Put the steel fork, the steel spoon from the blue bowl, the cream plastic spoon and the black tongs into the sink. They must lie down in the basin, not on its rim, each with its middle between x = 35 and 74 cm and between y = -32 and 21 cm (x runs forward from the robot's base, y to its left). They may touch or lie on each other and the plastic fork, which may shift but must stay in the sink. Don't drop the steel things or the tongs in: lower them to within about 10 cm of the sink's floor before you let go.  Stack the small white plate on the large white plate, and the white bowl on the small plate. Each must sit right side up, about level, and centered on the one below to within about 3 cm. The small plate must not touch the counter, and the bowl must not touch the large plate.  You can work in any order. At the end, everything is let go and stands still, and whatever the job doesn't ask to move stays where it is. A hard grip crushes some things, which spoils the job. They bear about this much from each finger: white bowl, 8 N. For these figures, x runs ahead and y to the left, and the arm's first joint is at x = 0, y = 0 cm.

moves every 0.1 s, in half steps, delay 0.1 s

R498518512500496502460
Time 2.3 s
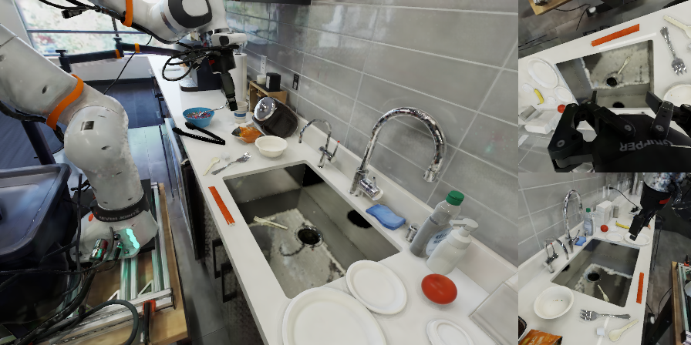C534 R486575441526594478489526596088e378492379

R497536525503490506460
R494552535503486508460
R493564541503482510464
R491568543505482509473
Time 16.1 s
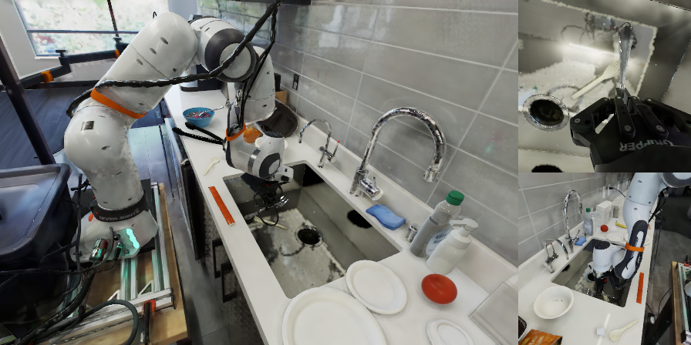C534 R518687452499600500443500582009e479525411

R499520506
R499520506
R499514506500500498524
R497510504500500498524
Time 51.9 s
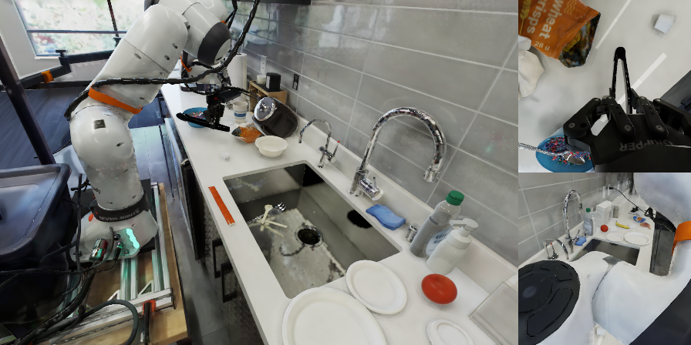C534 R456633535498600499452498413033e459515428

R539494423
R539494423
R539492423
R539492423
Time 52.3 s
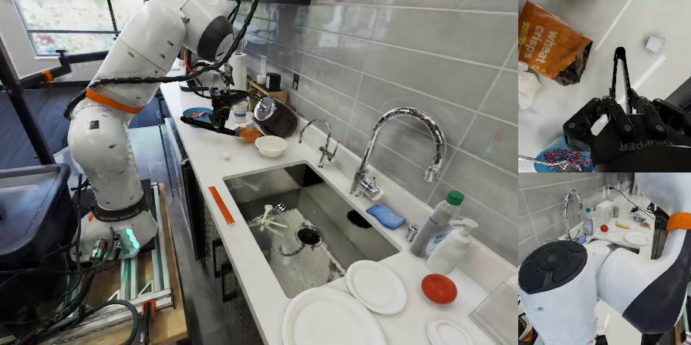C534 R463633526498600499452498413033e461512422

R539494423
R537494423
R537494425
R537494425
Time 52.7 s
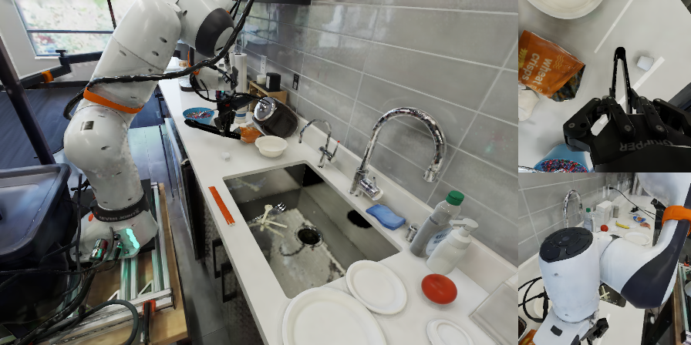C534 R470634518498600499452498413033e462509416

R537494425
R537494425
R537494425
R535494427
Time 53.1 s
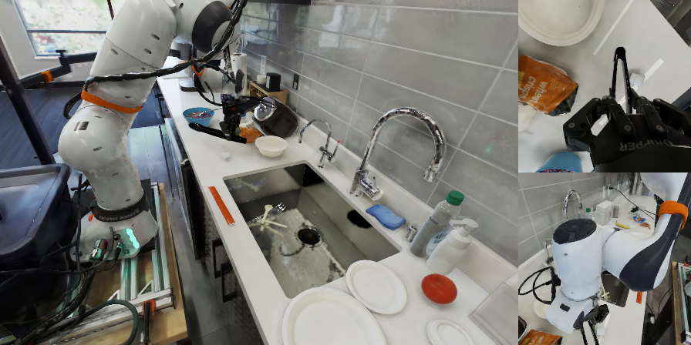C534 R477634510498600499452498413033e463507411

R535494427
R535494427
R535496427
R535496427
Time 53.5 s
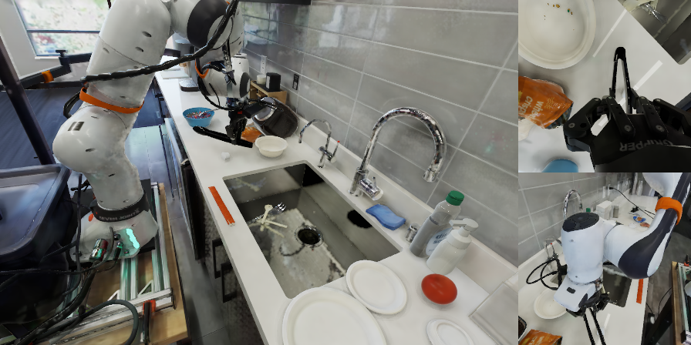C534 R484635502498600499452498412033e463505406

R535496427
R533494429
R533494429
R533494429
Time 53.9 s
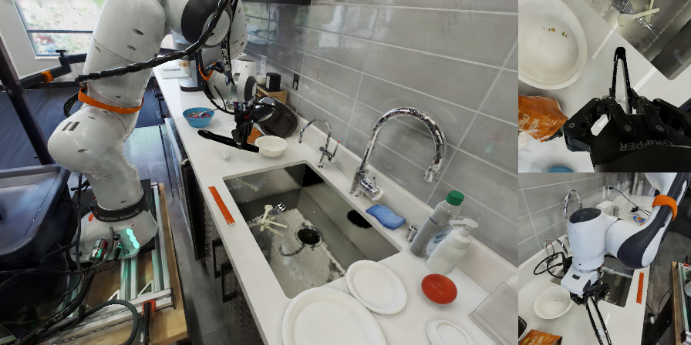C534 R491636493498600499452498412033e463503401

R533496429
R533496429
R532496432
R532496432
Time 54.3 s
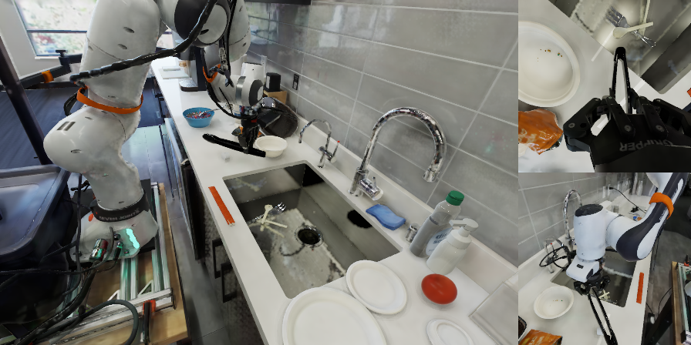C534 R498636485498600499452498412033e463502397

R532496432
R532496432
R532496434
R532496434
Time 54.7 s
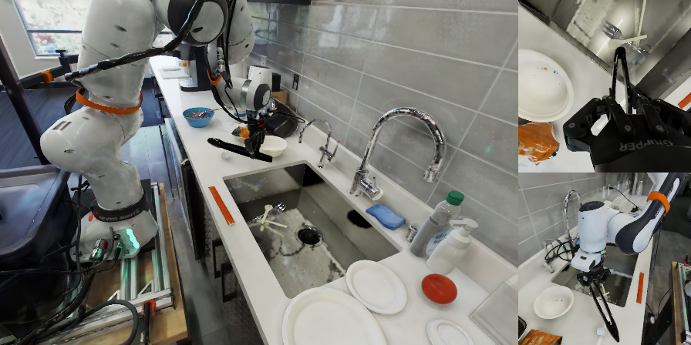C534 R504637477498600500452499412033e463501393

R532496434
R532496434
R534496433
R534498433
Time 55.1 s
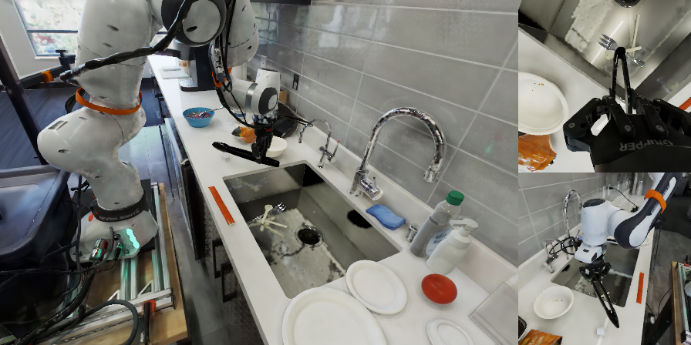C534 R511637469498600500452499412033e463501389

R534498433
R534498433e476480485
R534500433
R534498433
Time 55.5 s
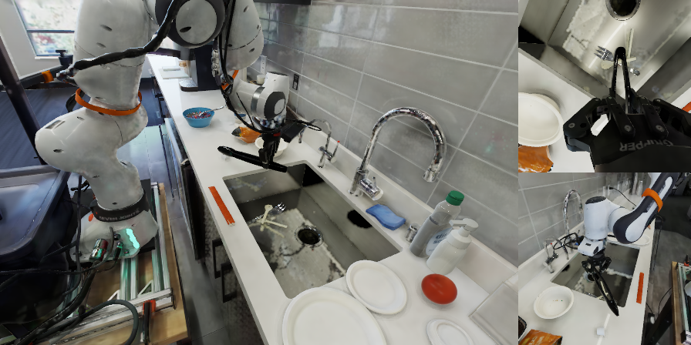C534 R518638460498600500452499412033e463501386

R534498433
R536496435
R536496435
R538498437
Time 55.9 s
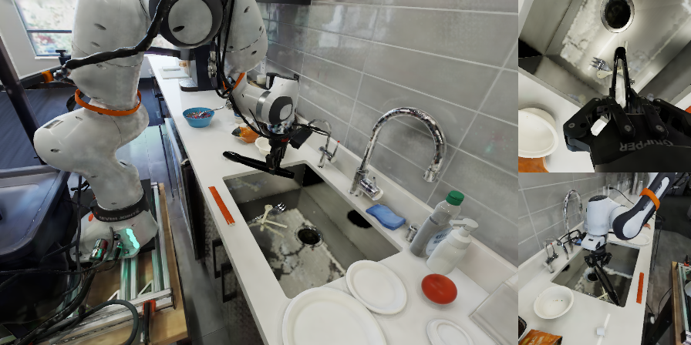C534 R524639452498600500452499412033e464501383

R539498439
R541502442
R541506444
R540516449
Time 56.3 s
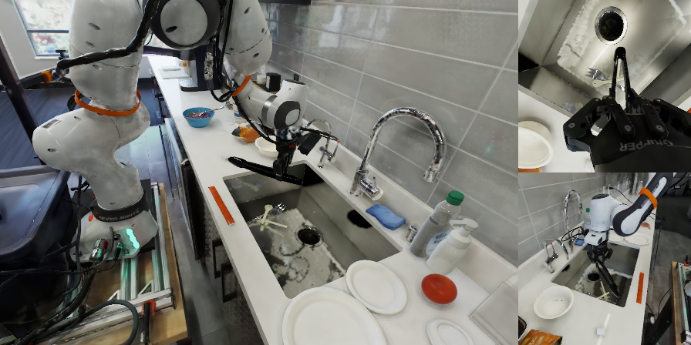C534 R530639443499600499451498413033e464501380

R538524453
R537538457
R535548461
R530560468503498496490
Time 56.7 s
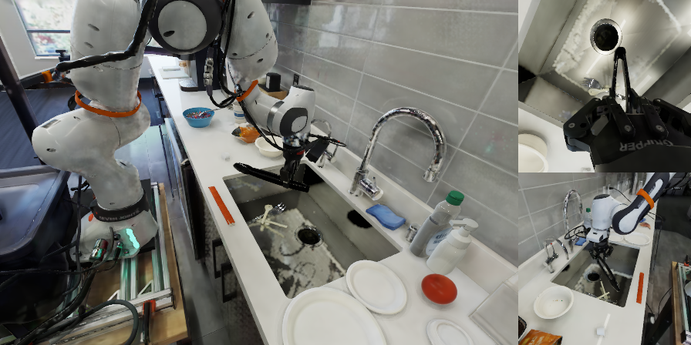C534 R535643435499600499451498413033e467503378

R525566477504498498490
R519572488
R514574496
R510576503
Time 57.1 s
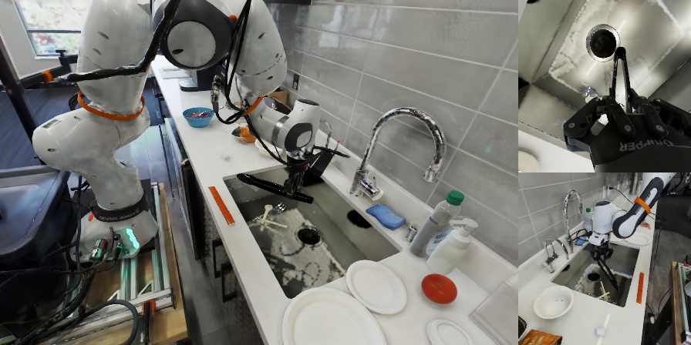C534 R538652431498600500452499412033e472509376

R507576505
R505576507
R505576507
R505576507
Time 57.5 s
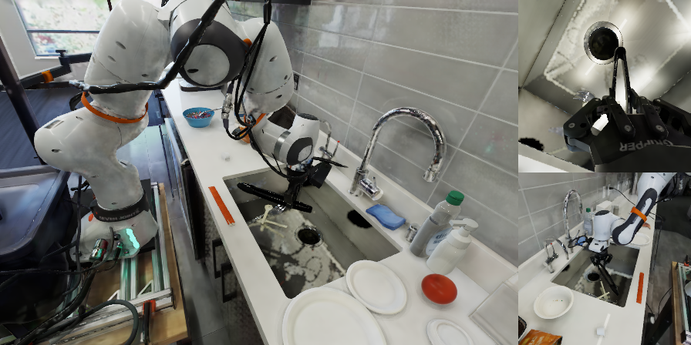C534 R538663430498600500452499412033e478516376

R503576508
R503574508
R503568510
R503554510
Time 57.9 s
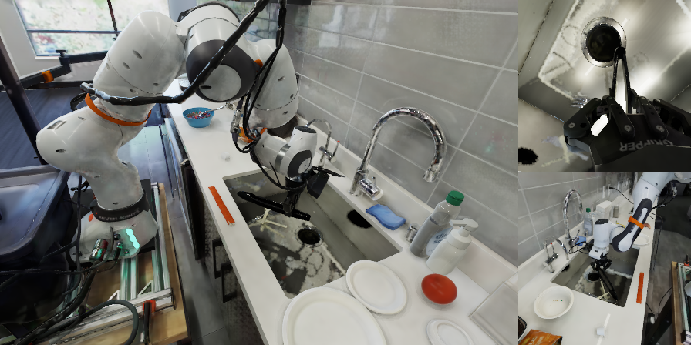C534 R538673430498600500452499412033e483522378

R503544508
R503536508
R503532506
R501528506
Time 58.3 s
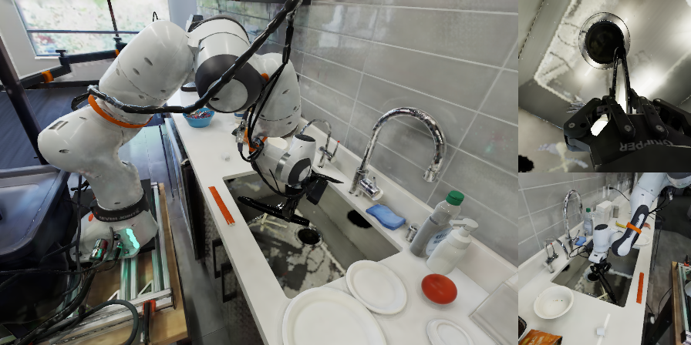C534 R539679431498600500452499412033e486527379

R499526506
R499524506
R499522506
R499522506
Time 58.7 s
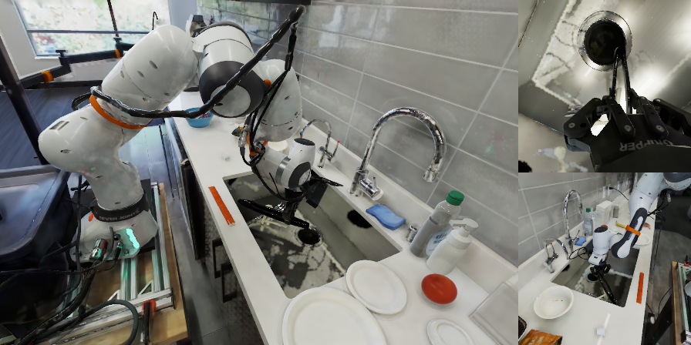C534 R539682431498600500452499412033e487529380

R497516506501500496540
R497512506501500496540
R497506506501502496540
R497504506503502496540
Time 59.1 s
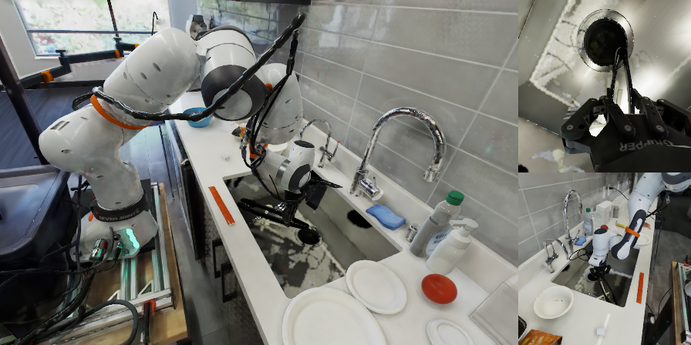C534 R539684431498600499453499412050e488531380

R497502504503502496538
R497504504501502496530
R492504503502502498521
R492504501502500498512
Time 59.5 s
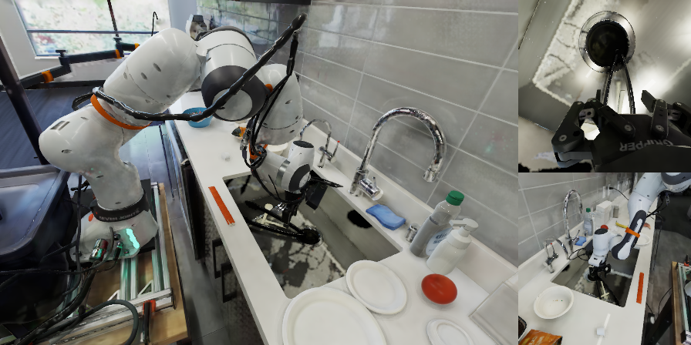C534 R540684431500600500452500412084e488531380

R492500501
R492498499
R494496499
R498496498
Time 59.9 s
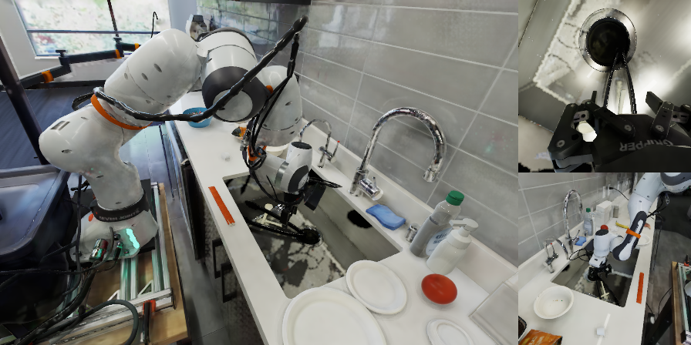C534 R539685432500600501452501412089e488531380

R500496496
R500494496
R500494496
R500494498
R500494498
R500496498
R500496498
hold
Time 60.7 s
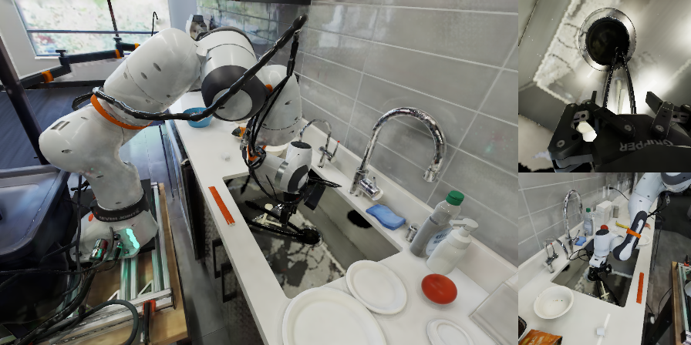C534 R539684432500600501452501412089e488531380

hold
hold
hold
hold
R495454507500502502460
